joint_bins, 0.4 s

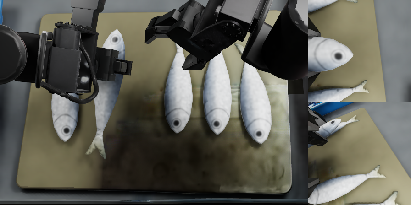R joints -64 -30 71 -96 -164 7 -65, 457 49 966, 7 53 -85, -38 -77 -51, 75. L joints -69 54 -79 -107 129 41 59, 454 164 907, 33 -12 -93, -18 -98 6, 52. Camera 153 -2 1624, 30 11 -95, 3 -99 -10

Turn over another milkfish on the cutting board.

144 128 108 126 129 128 127 179 134 145 133 100 83 125 92 110
